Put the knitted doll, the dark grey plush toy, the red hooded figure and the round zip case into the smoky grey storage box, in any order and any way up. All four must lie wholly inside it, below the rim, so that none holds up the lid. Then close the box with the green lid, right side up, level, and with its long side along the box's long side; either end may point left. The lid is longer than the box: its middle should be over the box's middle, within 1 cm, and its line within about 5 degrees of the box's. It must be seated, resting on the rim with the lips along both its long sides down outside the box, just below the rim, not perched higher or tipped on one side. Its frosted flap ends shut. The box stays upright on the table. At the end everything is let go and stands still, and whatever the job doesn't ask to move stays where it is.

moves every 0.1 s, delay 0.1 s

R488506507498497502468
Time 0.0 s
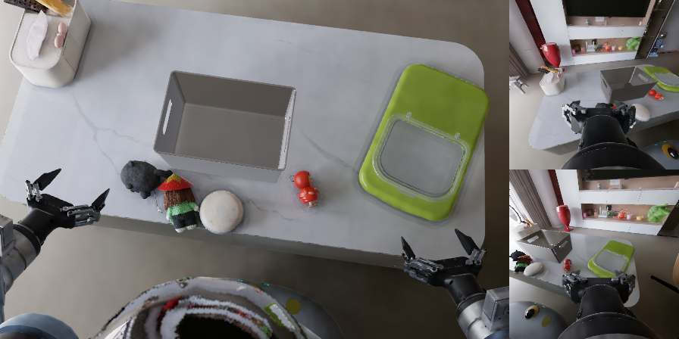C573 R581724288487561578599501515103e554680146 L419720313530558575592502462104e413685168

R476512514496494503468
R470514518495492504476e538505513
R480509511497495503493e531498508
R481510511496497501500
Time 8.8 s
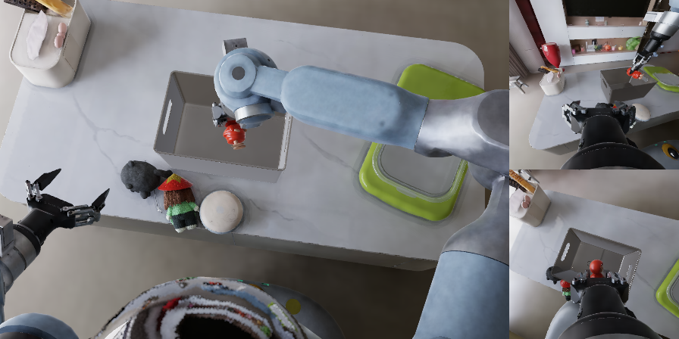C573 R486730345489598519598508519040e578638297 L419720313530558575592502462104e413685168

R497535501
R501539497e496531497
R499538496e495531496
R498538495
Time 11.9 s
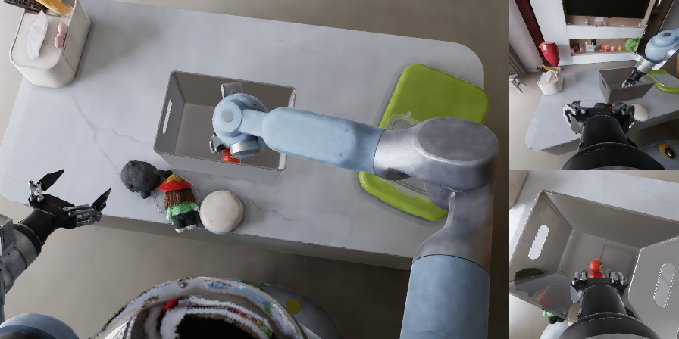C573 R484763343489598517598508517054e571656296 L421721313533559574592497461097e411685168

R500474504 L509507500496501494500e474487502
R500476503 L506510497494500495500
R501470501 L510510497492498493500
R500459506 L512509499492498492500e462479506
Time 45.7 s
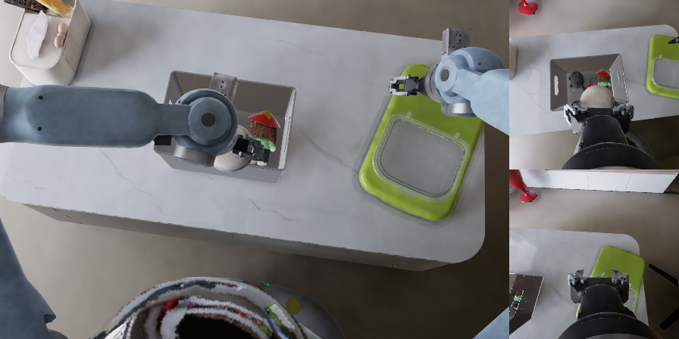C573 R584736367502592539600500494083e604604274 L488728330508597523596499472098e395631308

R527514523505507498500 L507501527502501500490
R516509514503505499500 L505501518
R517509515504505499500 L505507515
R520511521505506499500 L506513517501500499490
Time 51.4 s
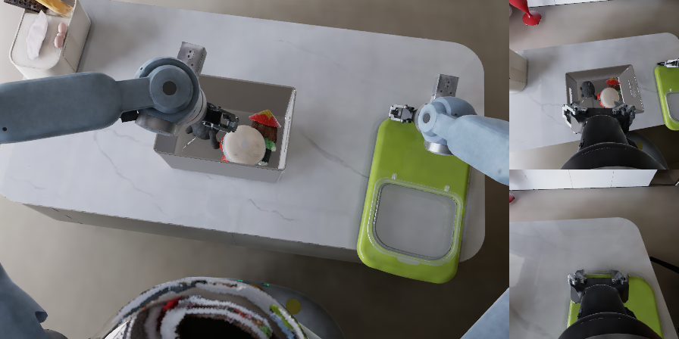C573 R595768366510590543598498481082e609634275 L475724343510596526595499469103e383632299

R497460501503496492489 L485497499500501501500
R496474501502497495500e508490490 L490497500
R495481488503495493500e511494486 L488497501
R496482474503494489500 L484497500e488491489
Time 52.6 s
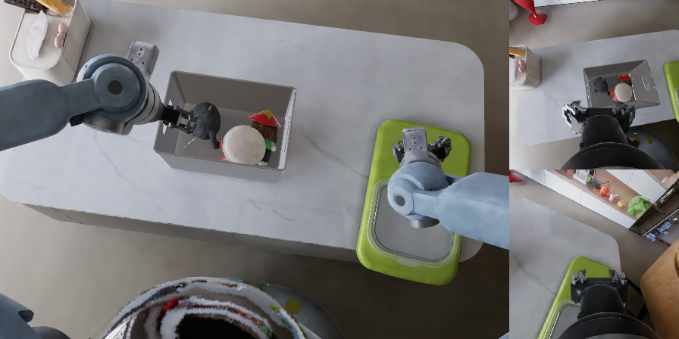C573 R593748342534573560591458498070e618627262 L456722343509596526595499468103e370628286

R492498462504494489500 L482496500500500500500
R492500461503495490500 L483497500
R490502461502495491500e501519498 L484497501
R491501461503494490500e501524497 L484497500
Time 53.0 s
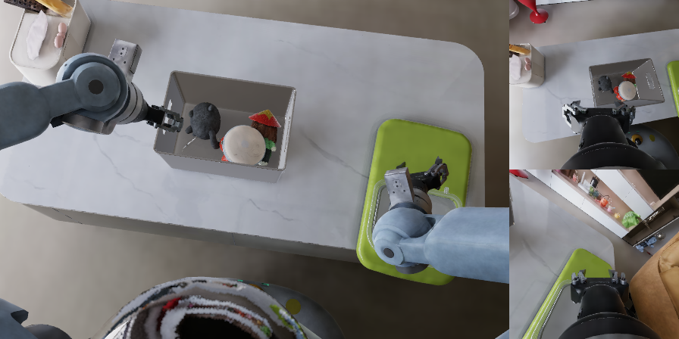C573 R591746329540562567583445501070e618631262 L450721342509596525595499468103e366626281

R492502458503495490500 L483497500e492493486
R491503459503495490500 L484497499e493491487
R490504460502495491500 L483496500
R496506456502497491500 L484497500
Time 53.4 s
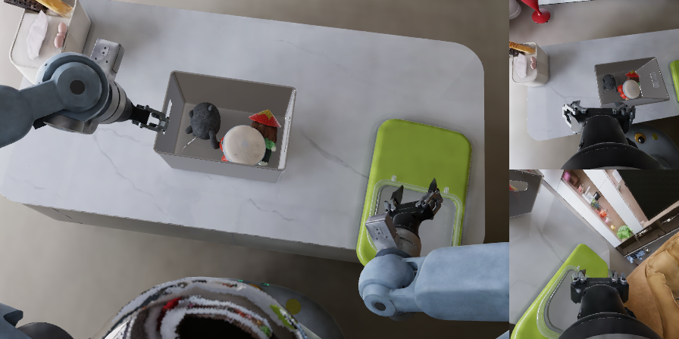C573 R587745316543551575574432504070e620644255 L443721342510596525595499468103e363624276

R500503468502499494500e510544420 L489498500
R500503466502499492500e500536428 L488497501
R497504462502498491500 L486497500
R496507456502498491500 L483496501
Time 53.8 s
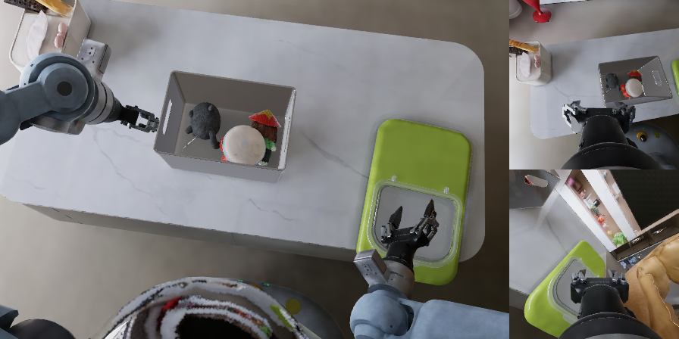C573 R585745304545542579565424504070e624662223 L439720342510596525595499468103e362620272

R499507469501499495500 L488497501
R497507471500499494500 L487497501500499500500
R495501470503497491500 L485498501
R494507458501497491500 L482497502
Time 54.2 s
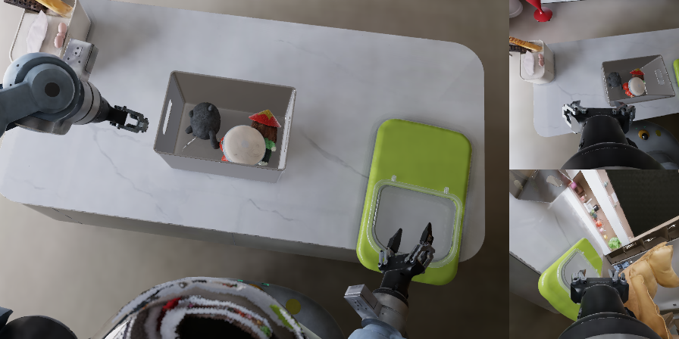C573 R583746292546534582557418503070e620669205 L434720341510596525595498468103e361614269

R498506471500498494500 L488497502
R498504473500499493500 L488497502
R495500471503497490500e480506457 L485497501e501484492
R494507459501497489500 L481497501
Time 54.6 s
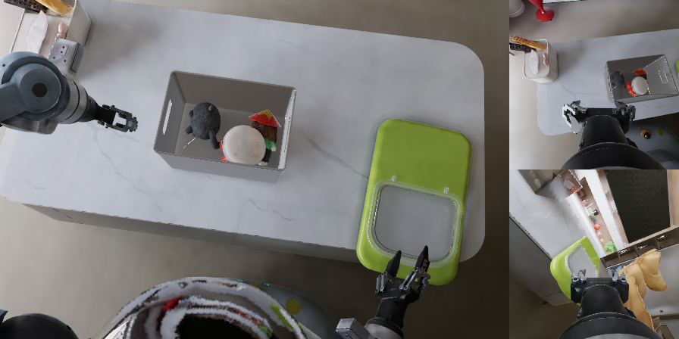C573 R581746281546526585547412502070e615672190 L429719341510596525595498468103e361609266

R499507472500499492500 L487497502
R498509476501499490500e479506471 L486497502
R496510474503497485500e469510462 L481497501501499500500e502484490
R498516472499499489500 L482496502
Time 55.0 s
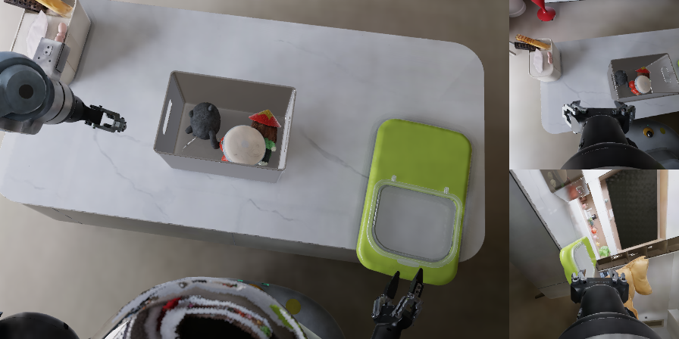C573 R578748270545516588533406500070e606675177 L423719341510596525595498468103e361605263

R502523483499499488500 L483496502
R501526493502497486500 L483497501e501488491
R501528494502498487500e468521485 L483498501e504485493
R503523498501498490500e471517487 L486497502
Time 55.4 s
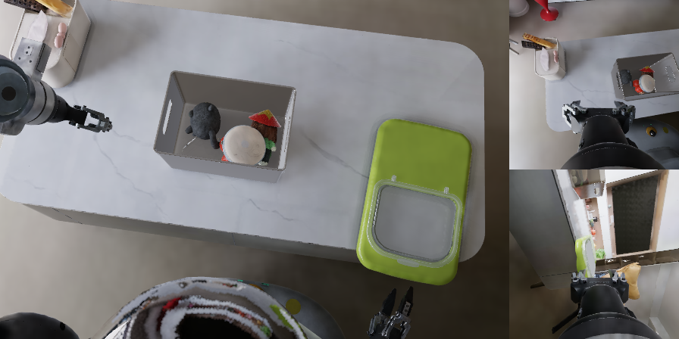C573 R578756263545509589518402501070e597680170 L418718341510596525595498469103e362601260

R504521499500499493500 L489497502
R504518501500499494500 L491498501e508482500
R502514504501499495500e480512495 L493498501e514474504
R501511503501499496500e478509491 L492498501
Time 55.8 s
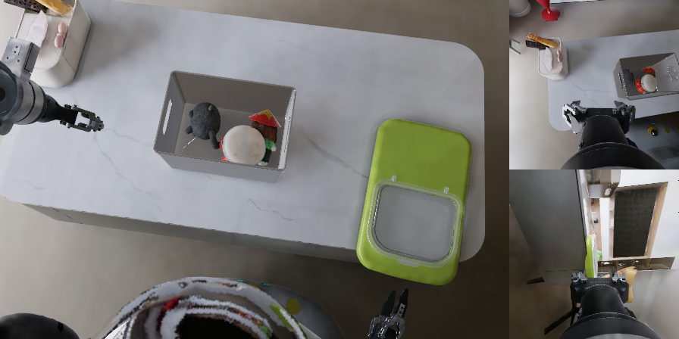C573 R579764263544503590507400500070e588686167 L414718341511596525595498469103e363597259

R503510499500500496500 L494499501
R502507500500500497500 L496499501e513481505
R501505502501500498500e484505494 L497498501e517476507
R500504503501499498500e480505491 L495499500
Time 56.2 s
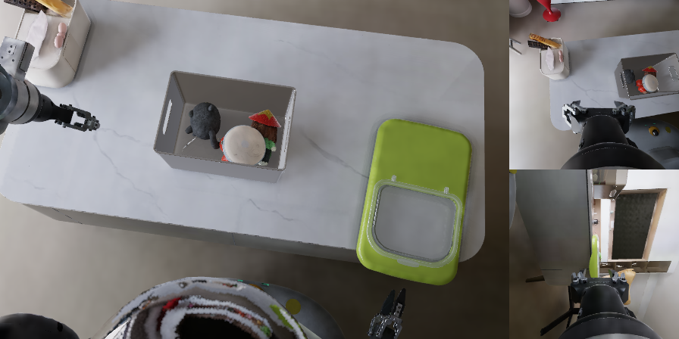C573 R579768264542500591502400499070e582689165 L412717341510596526595498469103e367590260

R502507499 L496500500
R502506499500500498500 L497499502e509489503
R500503501 L498498502e512486505
R500501503e486502494 L497499501
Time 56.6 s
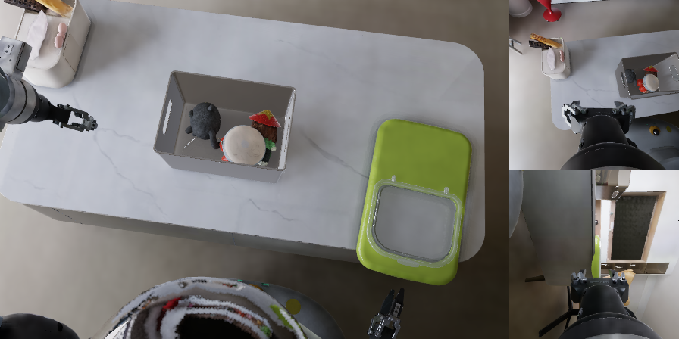C573 R579770263542499591500400499070e577690163 L410717341510596526595498469103e371585262

R499499503e487501493
hold
hold
hold
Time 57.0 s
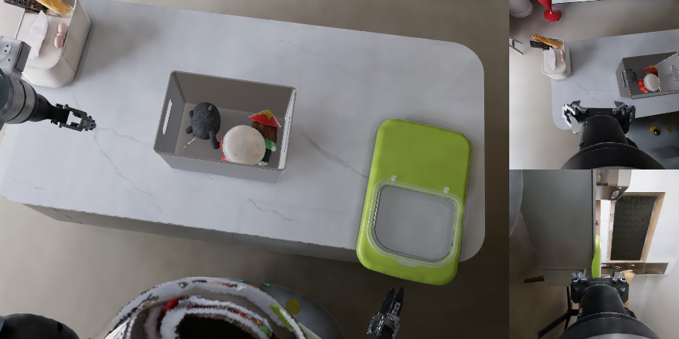C573 R579770264542499591499400499070e574691161 L410717341510596526595499469103e372583262

R499499501
hold
hold
hold
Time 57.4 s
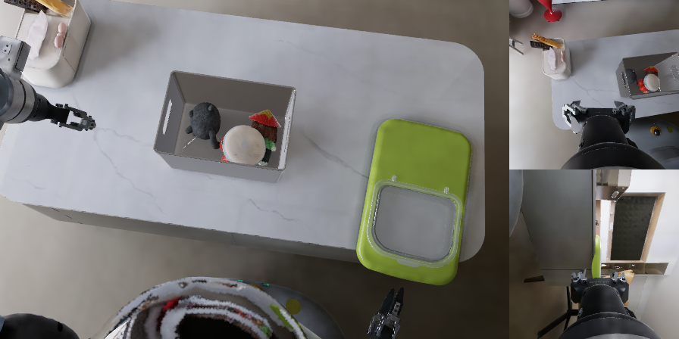C573 R579770264542499591499400499070e574691162 L410717341510596526595499469103e372583262

R505500510
R511501519
R516499525e496506504
R516499524e493506502
R511499512500501499460
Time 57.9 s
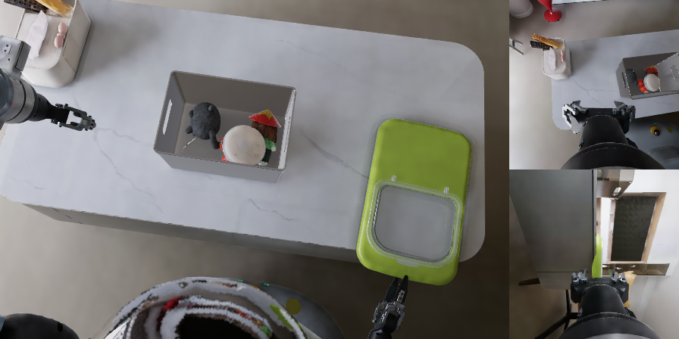C573 R583771271541499591499400499070e574692163 L410717341510596526595499469103e372583262

R504499504500501499460
R500500501500500500460
R500500501500500500460
R500500501500500500470
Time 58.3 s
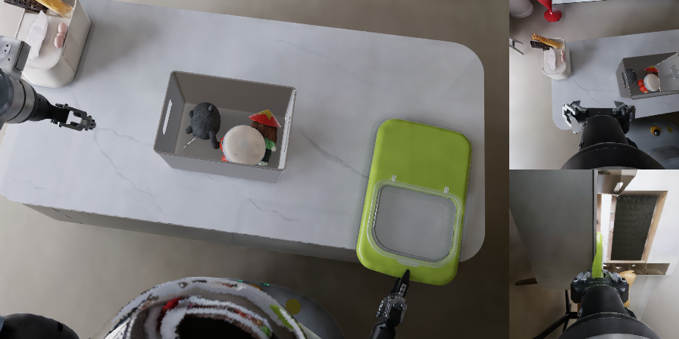C573 R585771273542499591499400499030e573693163 L410717341510596526595499469103e372583262

R500500501500500500470
R500500500500500500470
R500487501
R500474501
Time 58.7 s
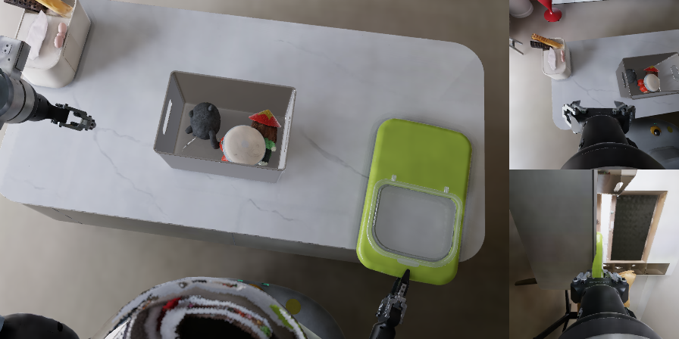C573 R585770273542499591499400499030e574692162 L410717341510596526595499469103e372583262

R499459503501496500490
R497452506501493500490e518467480
R498448510502492500490e520464481
R498447509502493501490
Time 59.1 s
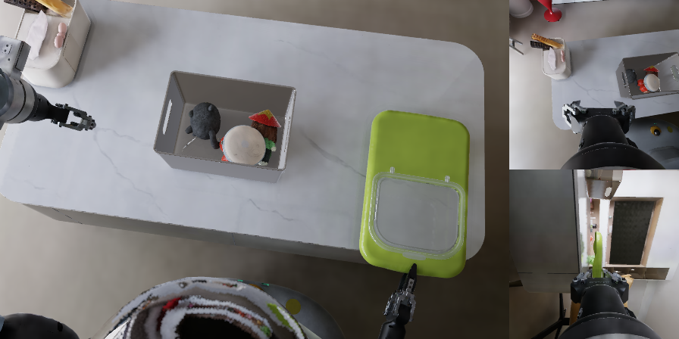C573 R584755275536499593498400500030e581682157 L410717341510596526595499469103e372583262

R497447510501491500490
R495447510501491500490
R496448510501491500490e522460494
R496449511501491501490e519460494
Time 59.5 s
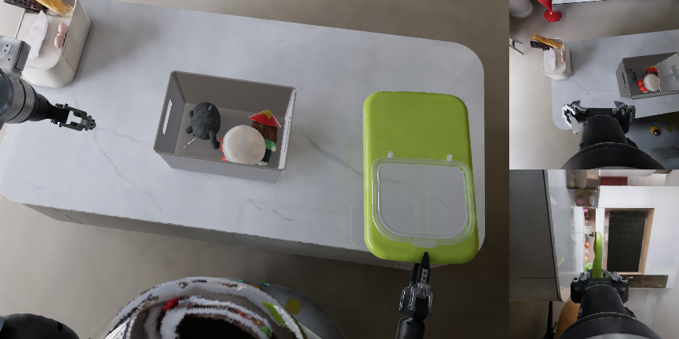C573 R584736279525499597499400499030e592667155 L410717341510596526595499469103e372583262

R498467506501495500490
R498486502
R499499499
hold
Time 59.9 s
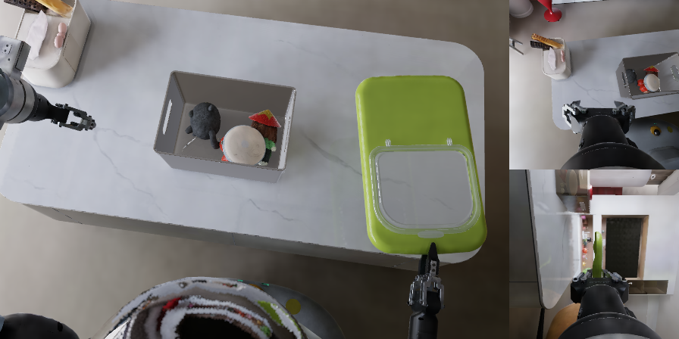C573 R583726281519498598499400498030e597658154 L410717341510596526595499469103e372583262

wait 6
R489499511500493500490
R479499523500486500490
R482499522501487500490
R483500521501488500490
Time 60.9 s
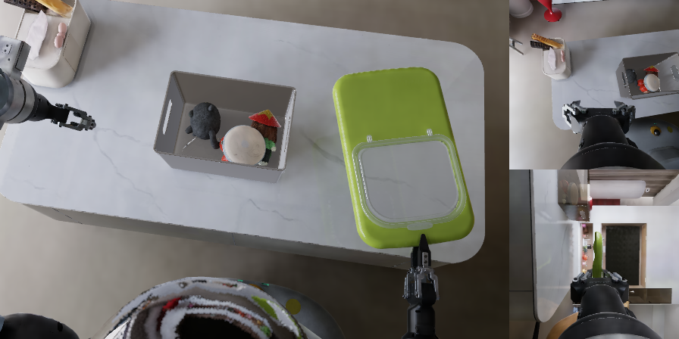C573 R578725286507498600499400498030e601658158 L410717341510596526595499469103e372583262

R478502524499485500490
R483499522500487499490
R483499522501487499490e511506517
R478502525500485500490e511508520
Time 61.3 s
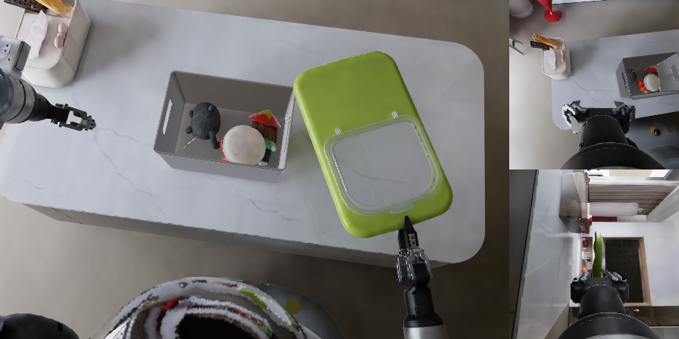C573 R570725295488498599500400498030e607659166 L410717341510596526595499469103e372583262

R484500522500489500490
R484499522500488500490
R478501524500485500490
R485499523501488499490
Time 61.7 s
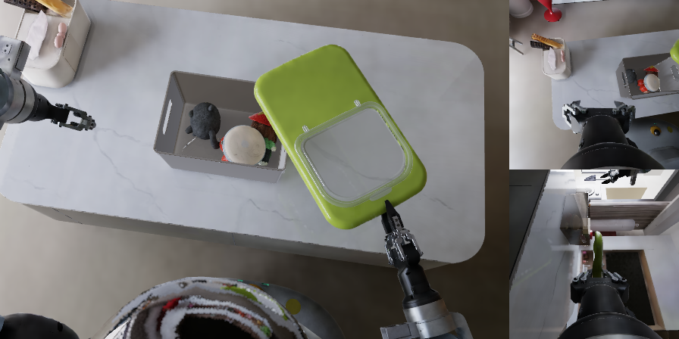C573 R562726302472498596501400499030e611661172 L410717341510596526595499469103e372583262

R485500523500488499490
R480502525500485499490
R485498522501488499490
R486499523500489500490
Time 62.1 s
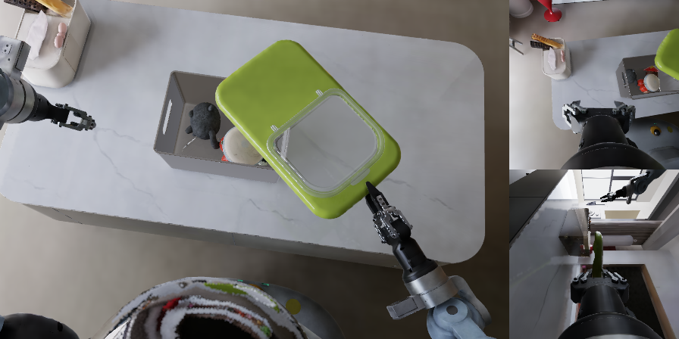C573 R553725312451498587501400498030e614667182 L410717341510596526595499469103e372583262

R480501525500485500490
R486498524501489499490
R487499525501489499490
R479501525500485500490
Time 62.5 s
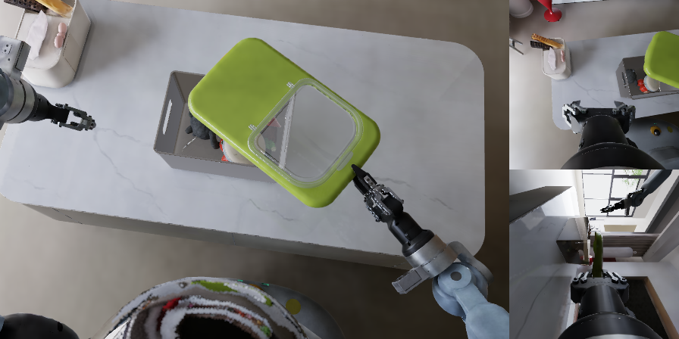C573 R545725320436498577501400498030e614674191 L410717341510596526595499469103e372583262

R486498524500489500490
R487498526500489500490
R481501526500486500490
R485498525501489500490
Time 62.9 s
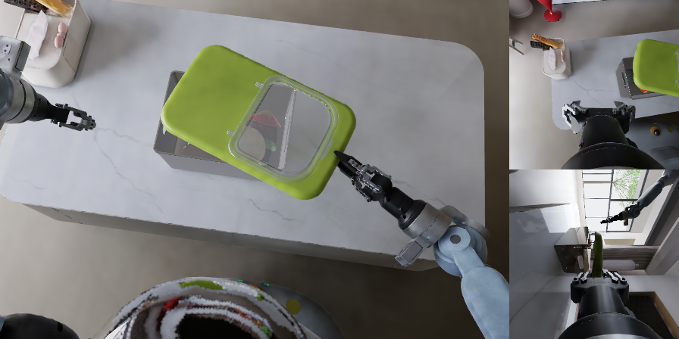C573 R537726328422498562501400499030e612682203 L410717341510596526595499469103e372583262

R488498525501490500490e501504545
R485500523500488500490e501500550
R485500523500488499490
R494500516500494500490
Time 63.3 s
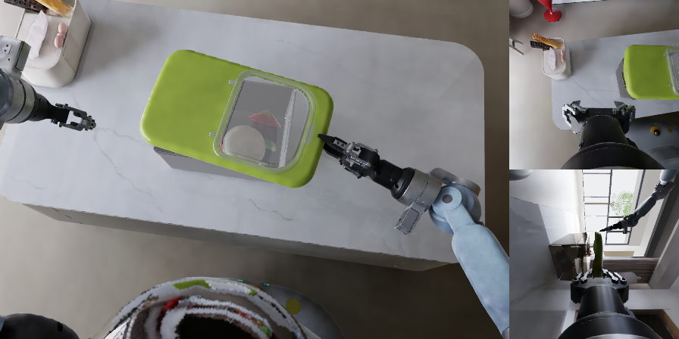C573 R530725336412498548501400498030e611685220 L410717341510596526595499469103e372583262

R497505512500497500490
R496510509499496500490e502492527
R495509509500496500490e501492528
R498507509500497500490
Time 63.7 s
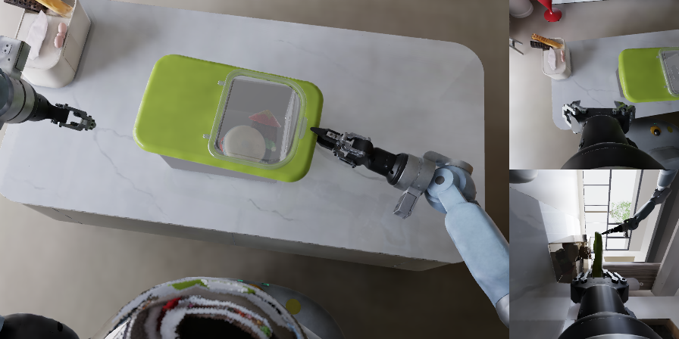C573 R527727340409498541502400499030e610685230 L410717341510596526595499469103e372583262

R498507507
R498504506500499500490
R499503505500498500490e503490517
R499503506e504487520
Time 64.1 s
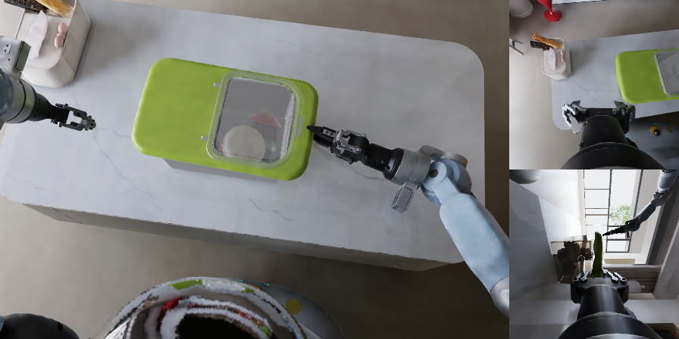C573 R525730341408498539502400499030e609685236 L410717341510596526595499469103e372583262

R500504506500498499490
R500504504
R500501505
R501500503e502495506
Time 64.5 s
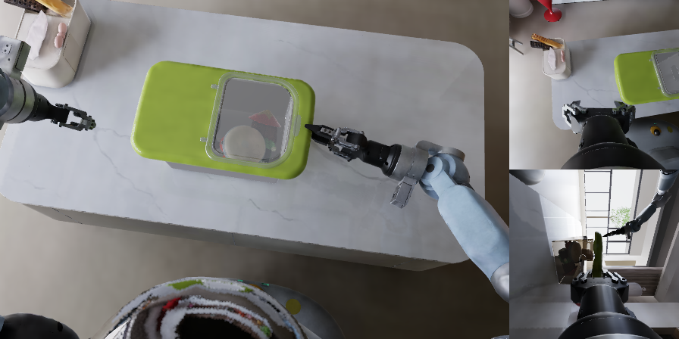C573 R524732343407498536501400499030e609682242 L410717341510596526595499469103e372583262

R501499502e502494506
R502499502
R503498502
R502498503
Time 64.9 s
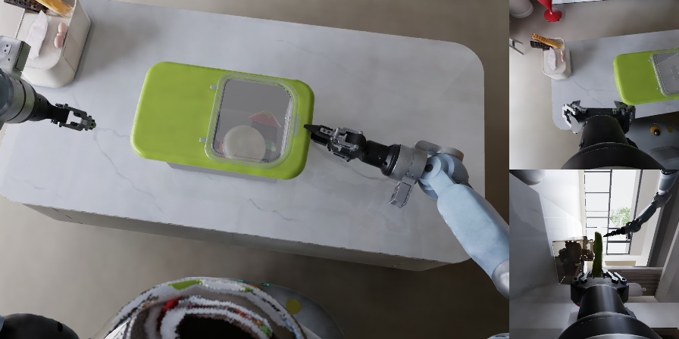C573 R524732343407498536501400499030e609681243 L410717341510596526595499469103e372583262

R502499502
hold
hold
hold
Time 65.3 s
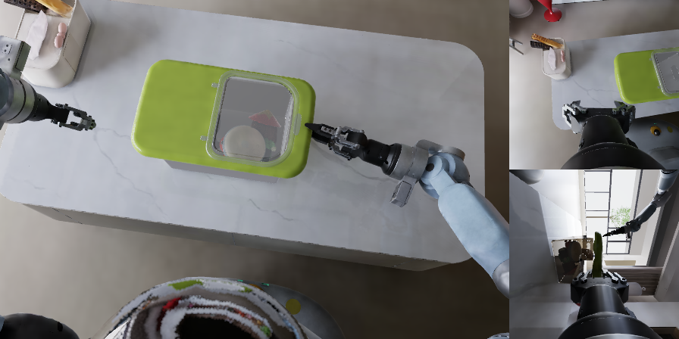C573 R525731343407498536501400499030e609681243 L410717341510596526595499469103e372583262

R501505500
R501511499
R500514499
R500513499e498495512
R500511499e501492513
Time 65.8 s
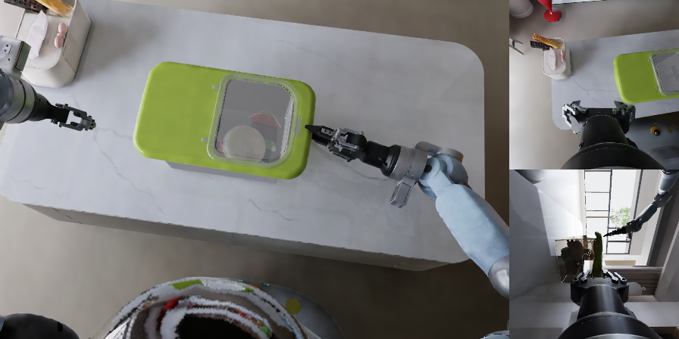C573 R525735343407498537502400498030e608682245 L410717341510596526595499469103e372583262

R500509499
R499504500500500500530
R499501500500500500530
R499501499500500499527
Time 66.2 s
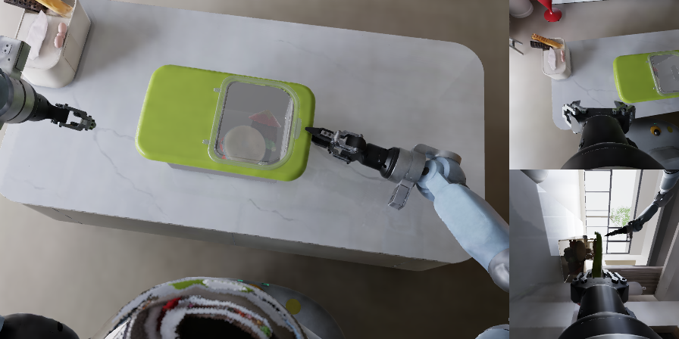C573 R525737343407498537502400499041e608680248 L410717341510596526595499469103e372583262

R499502499500500499510
hold
R500502499
R500502499
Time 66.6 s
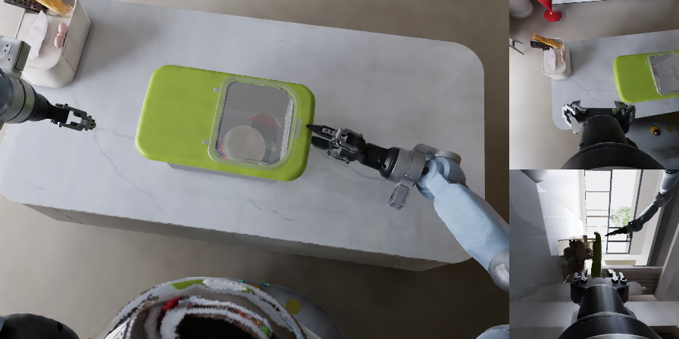C573 R525737343407498537502400498059e608680247 L410717341510596526595499469103e372583262

hold
R514502494
R528502489
R528503491e509487500
R524492491499500499540e514480498
R523478490500499500540
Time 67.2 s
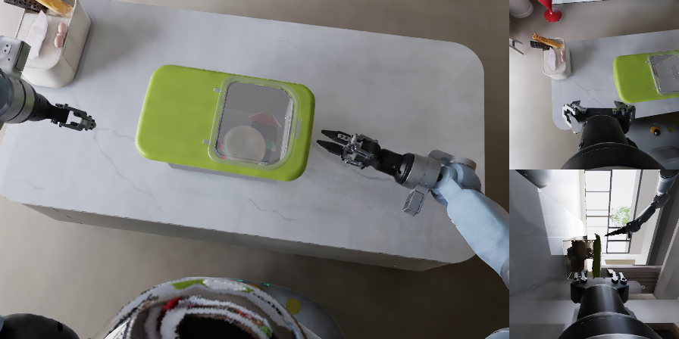C573 R533737340407498537502400499064e611676245 L410717341510596526595499469103e372583262

R528468491500500500533
R524467490500500500514
R512477494501499500505
R503490498e504490502
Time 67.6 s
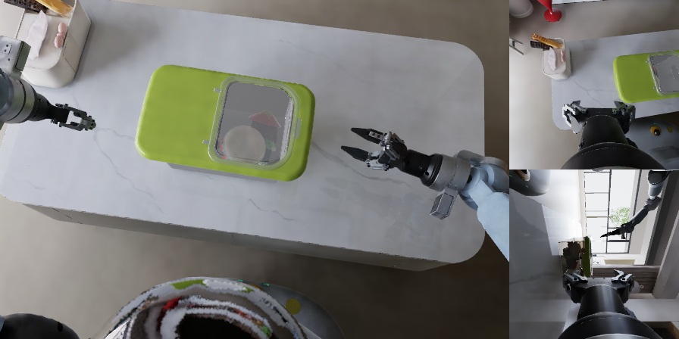C573 R544726336407499537501400499101e618668241 L410717341510596526595499469103e372583262

R497498499e501495505
hold
hold
hold
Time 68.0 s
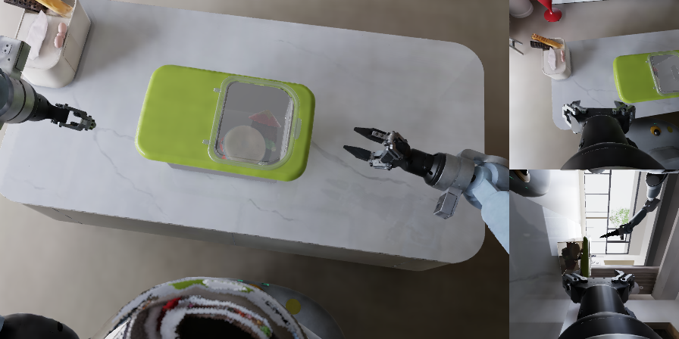C573 R544725336407499536501400499102e619666241 L410717341510596526595499469103e372583262

hold
hold
hold
hold
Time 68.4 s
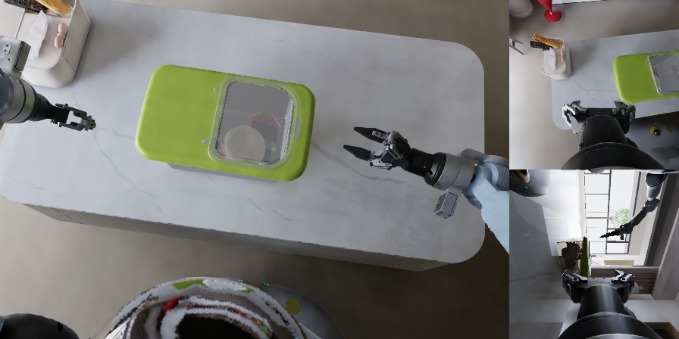C573 R544725336407499536501400498102e619666241 L410717341510596526595499469103e372583262

hold
hold
hold
hold
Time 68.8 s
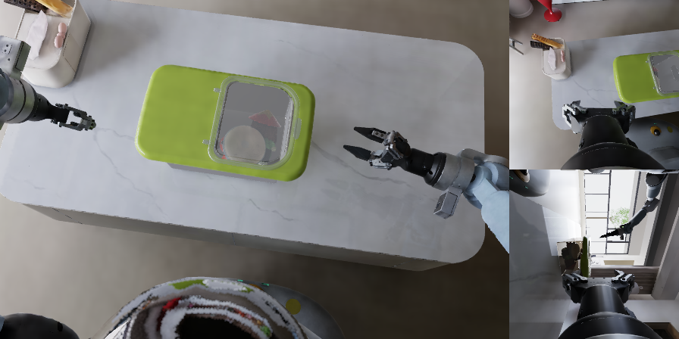C573 R544725336407499536501400498102e619666241 L410717341510596526595499469103e372583262

hold
hold
hold
hold
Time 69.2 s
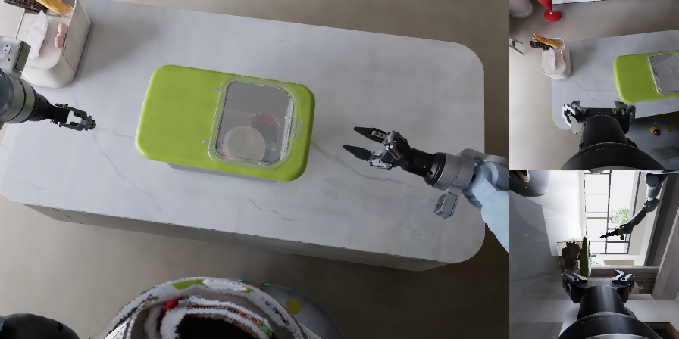C573 R544725336407499536501400498102e619666241 L410717341510596526595499469103e372583262

done
